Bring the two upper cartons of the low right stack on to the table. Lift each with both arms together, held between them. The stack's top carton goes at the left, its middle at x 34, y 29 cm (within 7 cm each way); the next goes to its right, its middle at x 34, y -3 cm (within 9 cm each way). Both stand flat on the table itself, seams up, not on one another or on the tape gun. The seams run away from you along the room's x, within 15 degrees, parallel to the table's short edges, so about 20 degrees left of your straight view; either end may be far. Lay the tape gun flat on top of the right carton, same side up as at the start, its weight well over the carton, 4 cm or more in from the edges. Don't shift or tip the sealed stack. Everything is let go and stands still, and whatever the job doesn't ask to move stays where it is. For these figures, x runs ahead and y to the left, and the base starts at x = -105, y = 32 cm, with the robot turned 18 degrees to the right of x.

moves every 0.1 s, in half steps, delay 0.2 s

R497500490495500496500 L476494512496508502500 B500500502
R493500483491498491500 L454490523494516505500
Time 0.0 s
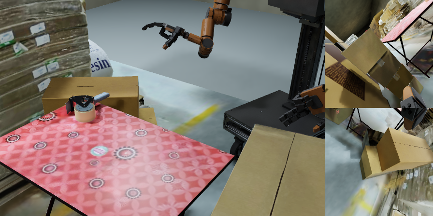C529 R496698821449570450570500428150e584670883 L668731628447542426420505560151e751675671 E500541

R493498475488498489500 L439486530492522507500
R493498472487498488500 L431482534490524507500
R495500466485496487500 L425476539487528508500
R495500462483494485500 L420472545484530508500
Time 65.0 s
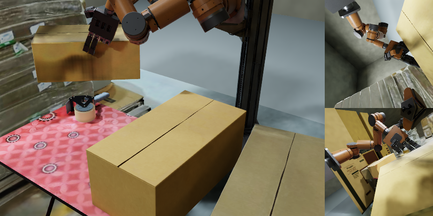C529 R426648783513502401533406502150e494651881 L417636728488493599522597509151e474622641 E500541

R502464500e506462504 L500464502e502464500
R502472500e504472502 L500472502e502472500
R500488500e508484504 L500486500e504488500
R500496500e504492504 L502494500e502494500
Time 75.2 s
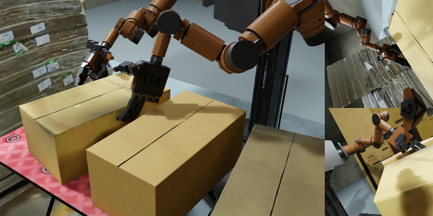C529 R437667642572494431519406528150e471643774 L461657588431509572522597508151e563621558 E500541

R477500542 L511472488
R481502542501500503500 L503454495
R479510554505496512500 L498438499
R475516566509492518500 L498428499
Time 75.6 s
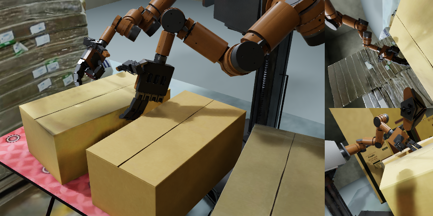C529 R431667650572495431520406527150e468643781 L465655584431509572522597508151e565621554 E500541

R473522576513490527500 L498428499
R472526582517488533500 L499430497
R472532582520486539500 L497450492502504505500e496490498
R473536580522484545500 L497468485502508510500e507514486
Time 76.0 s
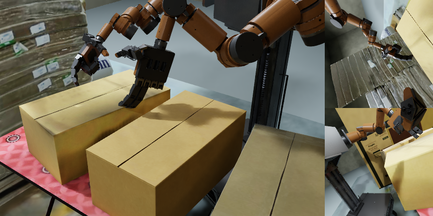C529 R427670663575510435532408522150e465643793 L465640584431509572522597508151e561613554 E500541

R474540581524482546500 L498490477502512514500
R473544585527480549500 L498504472500516518500
R472546587527480552492 L500512464500516518500
R473546589527480554492 L499512462501518521500
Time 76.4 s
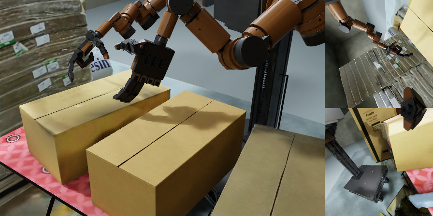C529 R420679684572551453563424513150e463640809 L464633580437502578513599508151e564615549 E500541

R473544589527480552493 L500512460503518521500
R474544588527480549493 L500514460503518521500
R475542579525480548495 L500514460500518522500
R476542578524484546495 L500512460501518521500
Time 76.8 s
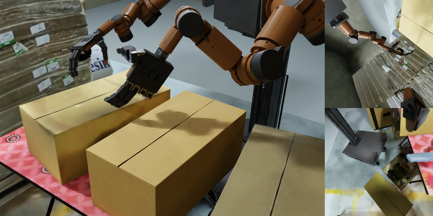C529 R414688703548585478588454513135e467641821 L464634573450492586498600508151e573624538 E500541

R481536569519486539500 L500512464500516518500
R484532559517488533500 L499512466501514516500
R485524546514492525500 L499510475503512513500
R491518536511494519500 L499506479502508510500
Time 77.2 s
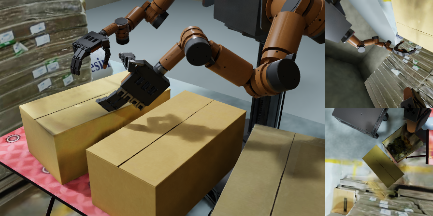C529 R409696719517599499597483520129e478648828 L464636565466485593482598509151e583631531 E500541

R495510520504496511500e551538479 L499502488502504505500
R499504506499500502500e526520484 L500502496
hold
hold
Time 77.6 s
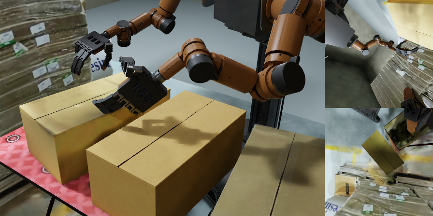C529 R407700725504600506597494524129e490657826 L463637562472482594477597512151e586633530 E500541

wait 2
B503506506
B505510511
B508515516
B509518519
B510519521
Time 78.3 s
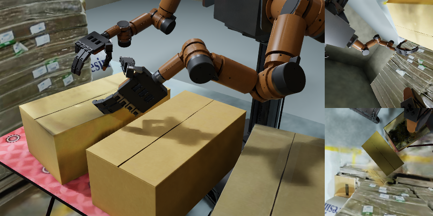C529 R407700724505600506597494524129e490657824 L464638561472482594477597512151e587633529 E500541

B511520523
B509515519
B509515519
B509516520
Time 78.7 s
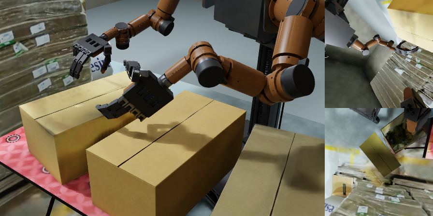C529 R407700713504600506596494527129e487657816 L468637552469482593477597511151e592633524 E500541

B509517522
B510519522
B510520523
B508516519
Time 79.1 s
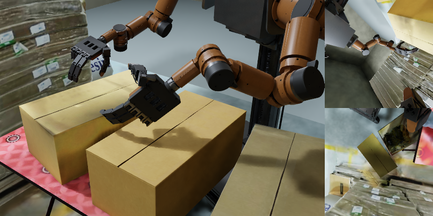C529 R407700703504600506595494530129e483657809 L473637544466482592476597510151e597633520 E500541

B508516519
B509516520
B510517521
B510518522
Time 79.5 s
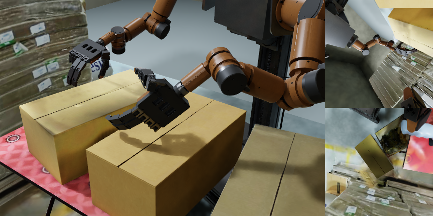C529 R407700692504600506594494533129e480657800 L479637535463482591476597509151e604633515 E500541

B511519524
B510519524
B511520525
B509515519
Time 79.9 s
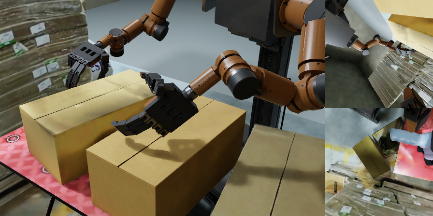C529 R408700681504600506593494536129e477657791 L485637526460482590476597509151e610633510 E500541

B509515519
B509515520
B509517522
B510519522
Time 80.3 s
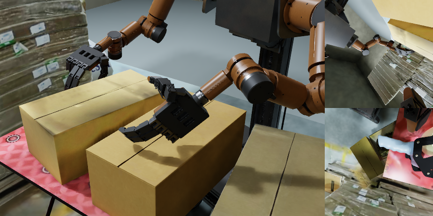C529 R409700670504600506592494539129e474657782 L491637518457482588475597508151e617633506 E500541

B508515518
B506511513
B505506509
B503504506
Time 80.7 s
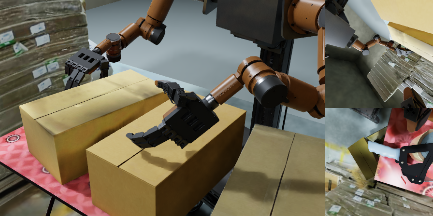C529 R410700659503600506591494542129e472657774 L497637510454482587475597507151e623633502 E500541

hold
hold
hold
hold
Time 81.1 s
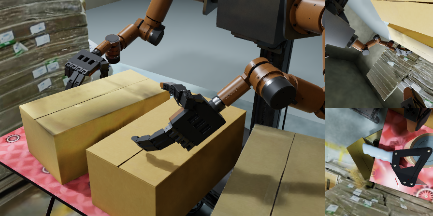C529 R411700654503600506590494544129e471657770 L501637507452482586475597507151e627633501 E500541

hold
R499510502
R496520505
R498536506500504497500
R499552507
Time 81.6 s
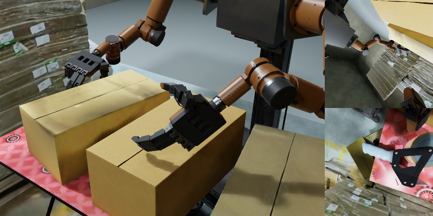C529 R410702655503600507590495544129e474659768 L501637507452482586475597507151e627633501 E500541

R500560503
R501562498
R503558497
R503554497
